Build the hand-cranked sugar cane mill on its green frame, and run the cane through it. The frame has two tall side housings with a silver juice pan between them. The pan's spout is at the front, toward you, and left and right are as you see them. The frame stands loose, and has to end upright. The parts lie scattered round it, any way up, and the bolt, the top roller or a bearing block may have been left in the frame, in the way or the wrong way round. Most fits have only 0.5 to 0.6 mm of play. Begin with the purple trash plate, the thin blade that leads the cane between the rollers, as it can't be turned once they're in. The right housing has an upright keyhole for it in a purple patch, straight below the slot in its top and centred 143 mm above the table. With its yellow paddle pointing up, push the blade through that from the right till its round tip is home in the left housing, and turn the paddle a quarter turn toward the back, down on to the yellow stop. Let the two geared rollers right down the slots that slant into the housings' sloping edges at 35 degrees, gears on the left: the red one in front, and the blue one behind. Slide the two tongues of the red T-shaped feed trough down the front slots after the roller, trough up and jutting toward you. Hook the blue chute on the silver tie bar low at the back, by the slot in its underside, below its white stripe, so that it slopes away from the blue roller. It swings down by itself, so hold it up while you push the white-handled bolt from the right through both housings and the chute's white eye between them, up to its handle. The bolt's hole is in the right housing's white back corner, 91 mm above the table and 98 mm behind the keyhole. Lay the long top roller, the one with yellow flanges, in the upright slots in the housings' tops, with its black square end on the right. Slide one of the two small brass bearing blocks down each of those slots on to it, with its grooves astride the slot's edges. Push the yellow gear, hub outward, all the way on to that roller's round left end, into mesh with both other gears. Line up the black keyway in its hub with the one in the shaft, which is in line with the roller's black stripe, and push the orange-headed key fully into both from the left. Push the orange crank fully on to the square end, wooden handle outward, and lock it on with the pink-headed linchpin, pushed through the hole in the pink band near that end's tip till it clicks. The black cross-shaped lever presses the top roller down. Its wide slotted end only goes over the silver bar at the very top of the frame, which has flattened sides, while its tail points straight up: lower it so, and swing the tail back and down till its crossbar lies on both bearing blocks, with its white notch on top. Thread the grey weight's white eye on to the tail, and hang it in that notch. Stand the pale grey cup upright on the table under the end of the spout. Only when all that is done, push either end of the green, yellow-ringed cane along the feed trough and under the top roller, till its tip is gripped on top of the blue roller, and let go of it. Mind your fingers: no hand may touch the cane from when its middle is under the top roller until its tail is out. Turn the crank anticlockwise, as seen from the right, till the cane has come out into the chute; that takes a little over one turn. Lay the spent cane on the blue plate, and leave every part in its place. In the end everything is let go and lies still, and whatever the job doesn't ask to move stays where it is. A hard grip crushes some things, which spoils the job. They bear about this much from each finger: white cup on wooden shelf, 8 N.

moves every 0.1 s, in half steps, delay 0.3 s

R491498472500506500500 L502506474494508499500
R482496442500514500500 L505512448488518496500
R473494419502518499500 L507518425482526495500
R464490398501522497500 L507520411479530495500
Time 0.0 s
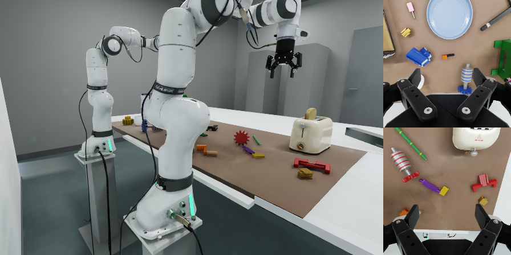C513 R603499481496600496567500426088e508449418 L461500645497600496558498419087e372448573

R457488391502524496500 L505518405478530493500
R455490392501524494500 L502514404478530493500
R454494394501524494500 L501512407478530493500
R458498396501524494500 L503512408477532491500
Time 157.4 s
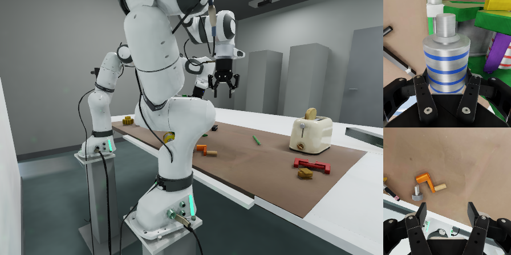C513 R537520476500600500590500457067e484452369 L500548577469594510429484432057e404462568

L498508487499508498490
L499508488498508497490
L499508488498508497490
L499510488497506499490
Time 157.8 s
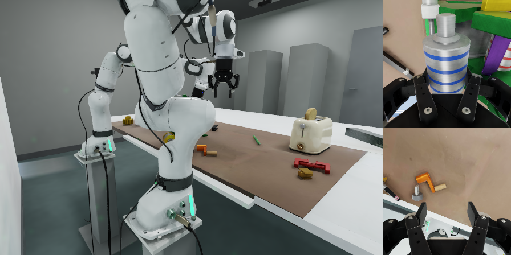C513 R537520476500600500590500457067e484452369 L499550576468594510428483432057e404461568

L499508491497506499490
L500506493
L501504497
hold
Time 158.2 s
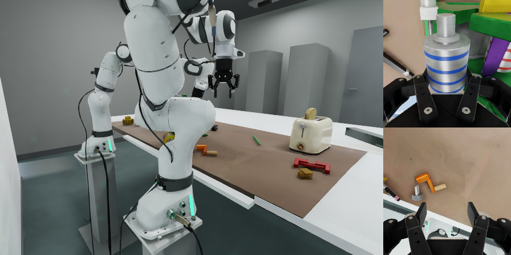C513 R537520476500600500590500457067e484452369 L499550575469594511427484433057e403461568

hold
hold
hold
hold
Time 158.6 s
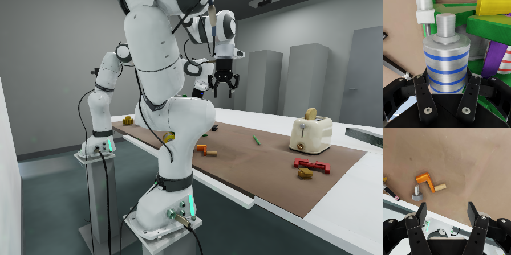C513 R537520476500600500590500457067e484452369 L499551574469595511426484435057e403461567

L501500494
L501500494
L502500496
hold
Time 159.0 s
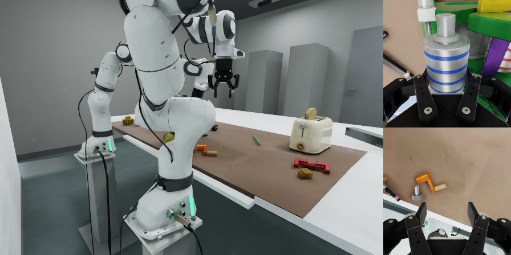C513 R537520476500600500590500457067e484452369 L499551575469595511426484435057e403461567

hold
L497504492
L493508490497500499490
L490512485
L485516486
L488512489
L486510490
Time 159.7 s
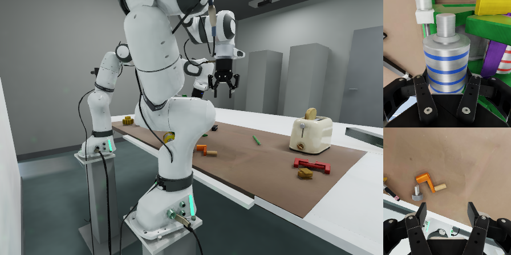C513 R537520476500600500590500457067e484452369 L499551574469595510426483435057e403460567

L485508489
L485510489
L484512487
L483512485
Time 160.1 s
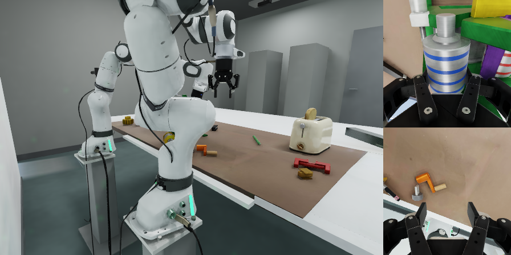C513 R537520476500600500590500457067e484452369 L498553573470595510426483435057e402460567

L484512487
L488510489
L489508491
L493506493
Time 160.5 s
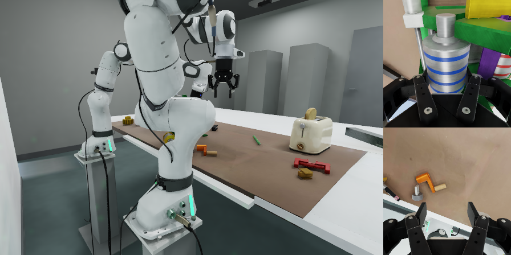C513 R537520476500600500590500457067e484452369 L497554572470595510425483436057e401459566

L497504495
L497504495
L497504495
L497504495
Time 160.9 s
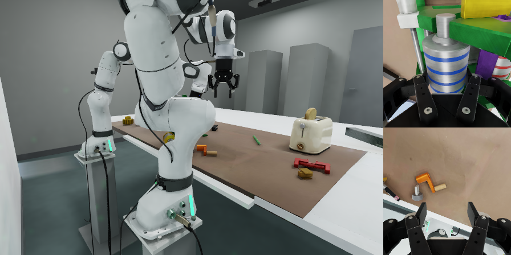C513 R537520476500600500590500457067e484452369 L496554571470595510425482436057e400459566

L497504495
L497504495
L495504496
L495504496
L496504498
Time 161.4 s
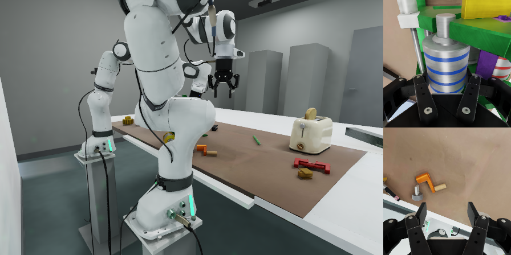C513 R537520476500600500590500457067e484452369 L496554571470595510425483436057e400458566

L497502499
L498498501500502500490
L499498503500502500514
L498498501500502500510
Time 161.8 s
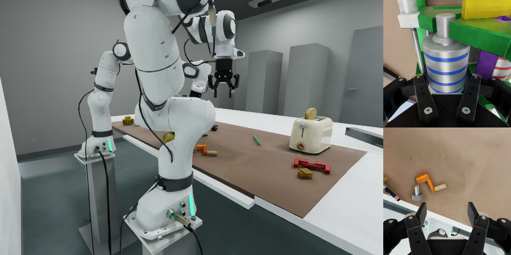C513 R537520476500600500590500457067e484452369 L496554571470595510426483435057e400458566

L498498501500502500510
L497500499499502503506
L491498494
L492500496
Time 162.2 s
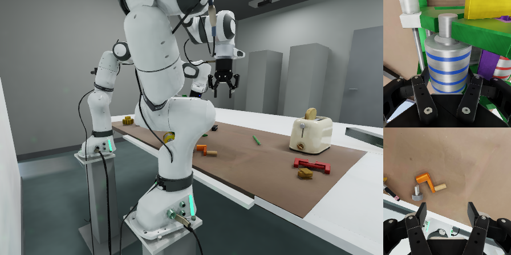C513 R537520476500600500590500457067e484452369 L496554571471595510426484435065e400458566

L492500496
L492500496
L492500496
L492500496
L492500496
L492500496
R513502494499516498500 L498478494
R524506486497532499500 L506456491
R534508479496542498500 L512428497501500504500
R541510474496544498500 L518404502499498503500
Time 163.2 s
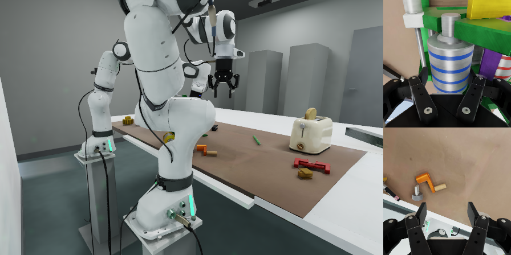C513 R537520476500600500590500457067e484452369 L497554571472596510426485435067e400458567

R537510477494538499500 L522410507
R535512481493536497500 L524420532498494501500
R534512482493536497500 L522432550498488501500
R535514483493536497500 L524436566498486501500
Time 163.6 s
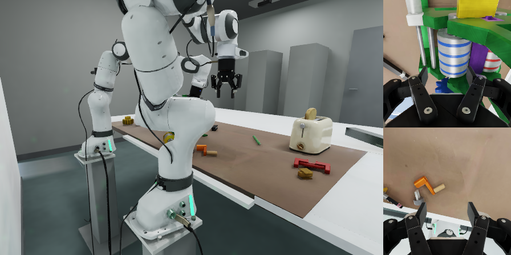C513 R540520474501600500580499440067e482452370 L497545570472595510426485435067e399458566

R528512488493526497500 L520458557498488501500
R530512487493526497500 L519458560498486501500
R530510487492528496500 L516456559498486501500
R534510486492532496500 L515450565497482499500
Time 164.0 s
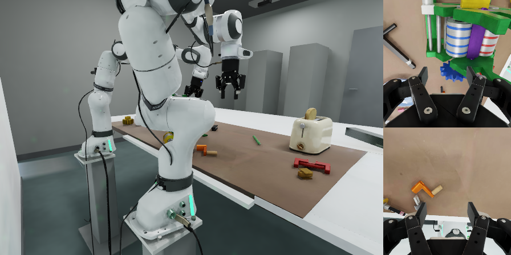C513 R543521472500600499568499427067e481451371 L499532575473596510429487431067e398457567

R538510484492536496500 L503446571497478499500
R539512483492540496500 L489446573498472497500
R539510486492536496500 L483454567498472497500
R539510486492536496500 L461462560499470496500
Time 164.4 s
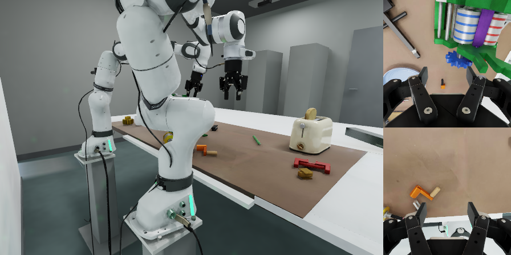C513 R546522469501600497557497418067e480451372 L499523583474596509434489426067e398457568

R541508486492538496500 L441466555499468496500
R540508487492536496500 L431476548499468496500
R541506486492536496500 L416486543501466494500
R543506488491536497500 L408494539500466493500
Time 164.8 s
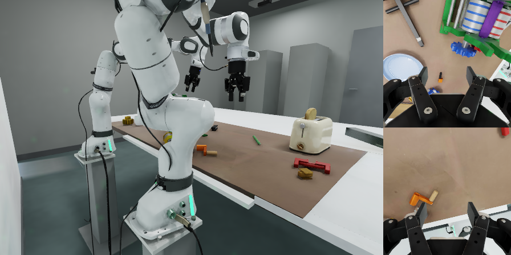C513 R550523467501600495540495409067e478450374 L496515591476597505445491417067e395456570

R543504488491536497500 L408502536502466492500
R543504488491536497500 L405510531500466490500
R543506488491536497500 L402514531500466490500
R543506488492536496500 L402516526502466489500
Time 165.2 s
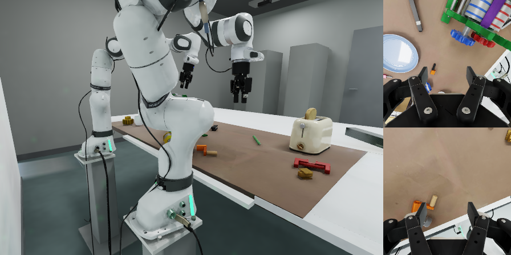C513 R554524464501600494523494403067e478450376 L484510596478598502460493409067e384451568

R543506488492536496500 L399518526502468489500
R543504488492536496500 L399518523502468489500
R544504487491536497500 L398518521501468487500
R536502492493526497500 L428516518500476490500
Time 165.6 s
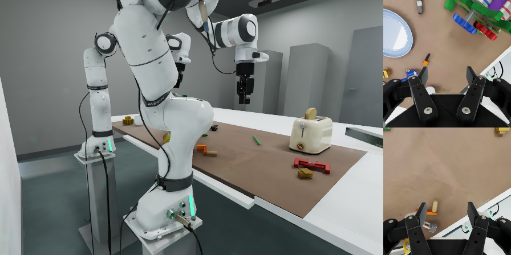C513 R558526462500600492505492400067e478449379 L470510600481598501477496403067e370447564

R538504491492526498500 L428516515500476490500
R536506490492528496500 L428518515500476490500
R540506487492532496500 L419518517499472488500
R533504492493524497500 L438514516499480488500
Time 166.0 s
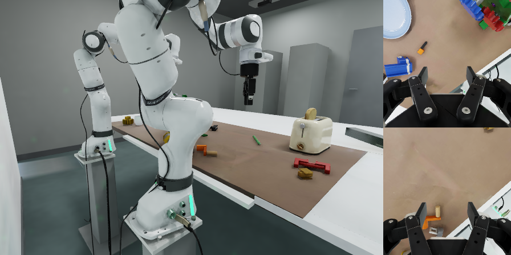C513 R561526459500600490488490401067e478448382 L456512601485599500492499400067e355446558

R536504492492524498500 L431512516499478488500
R538506491492528498500 L425512515501476487500
R541506489491532497500 L416514516501472487500
R536506492492524498500 L437510514500480490500
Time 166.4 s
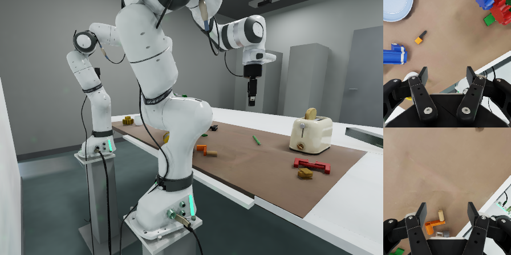C513 R564527458500599489475489404067e478447384 L445514602488599499504500400067e345447553

R538506491493526497500 L433510512499480488500
R538506491493528497500 L429510513501478487500
R541508489492532496500 L418512515501474487500
R535506491493524497500 L437508514501480487500
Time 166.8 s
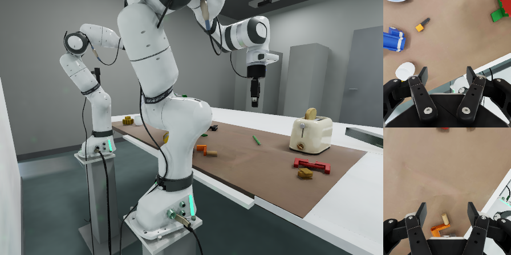C513 R567528456499599487462488408067e479447386 L434516603491600499517501401067e334450547

R538508491492526498500 L433506515501480487500
R539508490492528498500 L430506514503478486500
R544510489491532497500 L416508516504474488500
R537508494493524497500 L435506515502480489500
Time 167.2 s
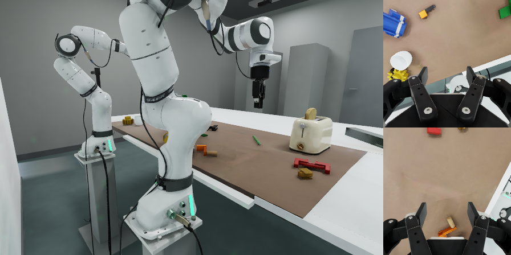C513 R570529454499599486450487414067e480446388 L424518604493600499528501404067e327454542

R544510489492530496500 L457500512503490491500
R549512486491538497500 L479496512503496493500
R558516482489548495500 L495494513
R564518480489552495500 L499492516
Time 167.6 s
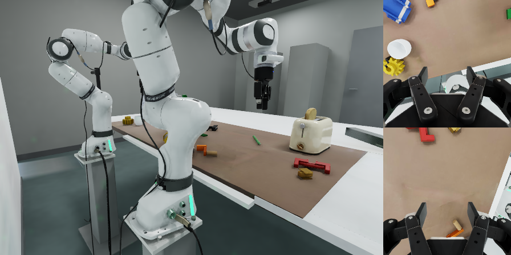C513 R574530453498599485439486422067e482446391 L413520604497600499540500408067e319460534

R568522482489552495500 L502492518
R568524482489552495500 L501492516
R569526484489552495500 L500494514
R569526484489554495500 L500494510
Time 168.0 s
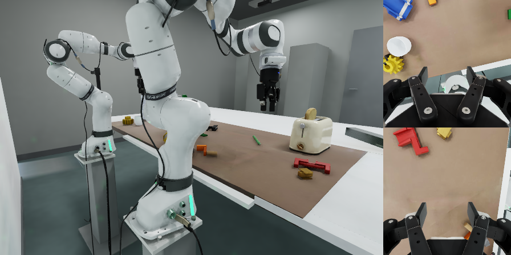C513 R579532450497598483423487438067e484445394 L411520604500600500542500409067e316463532

R572528485489554495500 L500494507
R573530486489554495500 L500494507502506503500
R576534487491554497500 L499496506501504504500
R579538487491554497500
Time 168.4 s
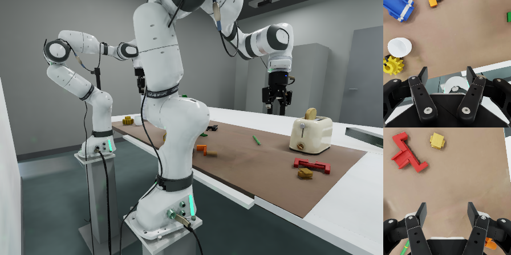C513 R587535447495598480407488464067e490445400 L411520605502600500543499410067e316463532

R583542489491554497500
R585546493491554497500
R589554499492554498500
R594562503493554497500
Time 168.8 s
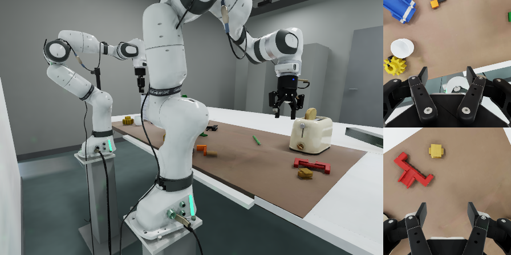C513 R594538445493597478401490488067e496445405 L411519606501600501542500409067e316463532

R575550507496538501500
R574554510498536501500
R577558513498538501500
R572552513500536500500
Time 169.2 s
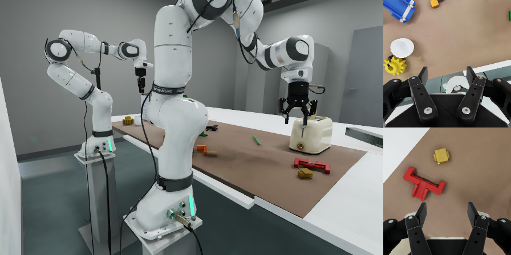C513 R606545443491596475402495517067e507448412 L411519606500600500542500409067e317462533

R577560513497536499500
R575564514497534499500
R572562513498532501500
R558552511499526503500
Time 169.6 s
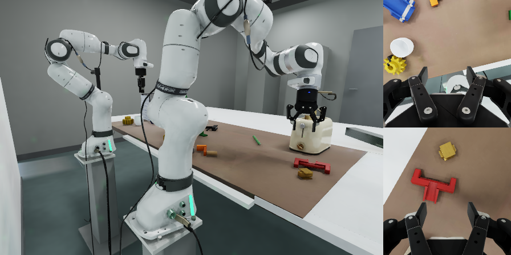C513 R615552443488596474406498534067e516452418 L411519606499600500542500409067e317462533

R543550507501518502500
R529546504502514503500
R518544502504510502500
R513540501504508502500
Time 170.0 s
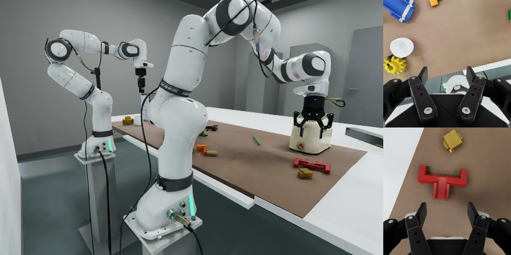C513 R623559444487595473412501547067e524456423 L411519606499600500541500409067e317462533

R513538501504508502500
R510536500505508504500
R509538499505506504500
R509538499503506505500
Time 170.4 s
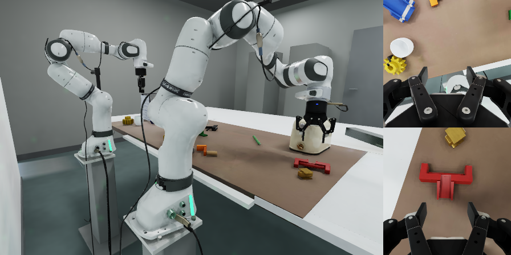C513 R625563444486595473413502550067e527459424 L411519606499600500541500409067e317462533

R507536500503506505500
R506532501505506504500
R507526503505504504500
R506520501504504502500
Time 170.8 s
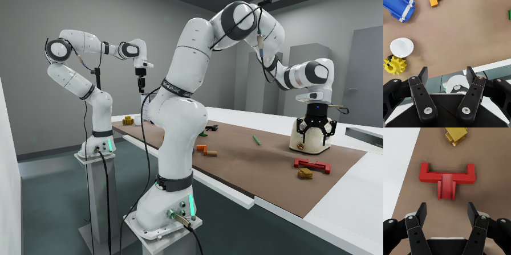C513 R626565444486595473414502551067e528459425 L411519606499600500541500409067e317462533

R506518501505504504500
R504518502505504504500
R504518502505504504500
R506516501
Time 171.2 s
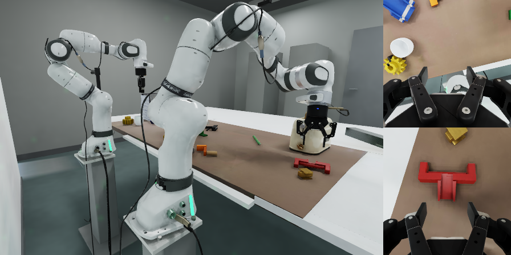C513 R626567444486595473414502551067e529460425 L411519606499600500541500409067e317462533

R506512501
R506506501
R505500504
R502498503
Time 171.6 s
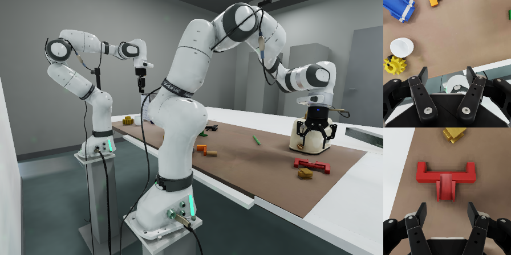C513 R626568444484596475415500553067e530460425 L411519606499600500541500409067e317462533

R501496502
hold
hold
R497498499
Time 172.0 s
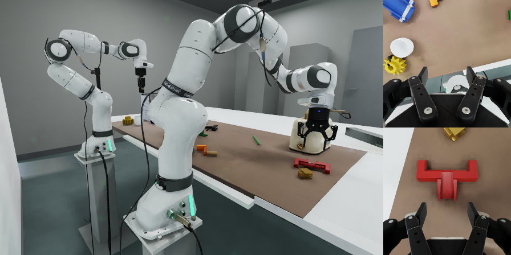C513 R627569444484596476416500554067e531461426 L411519606500600500541500409067e317462533

R496500501
R496500501
R494500499
R497500499
R497500499
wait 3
R495522493
R492540488
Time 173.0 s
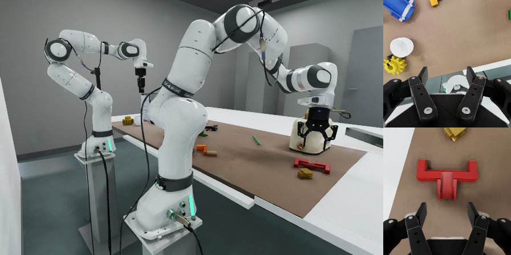C513 R627569444484596476415499553067e531461426 L411519606500600500542500409067e317462533

R492542488
R494550487
R495546489
R494542492501500497500
R495532493
R495528493
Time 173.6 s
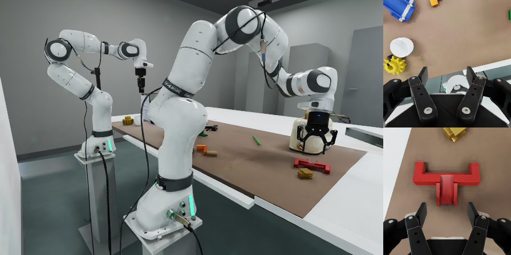C513 R626574442482595475415498553067e532462426 L411519606500600500542500409067e317462533

R497526495
R498526494
R497526492
R497526492
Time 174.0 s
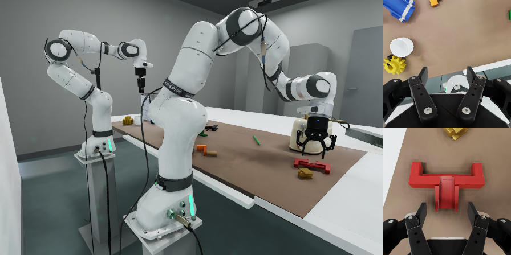C513 R625579441482595475415498553067e533463427 L411519606500600500542500409067e317462533

R498524494
R498518497
R499512498
R499508498
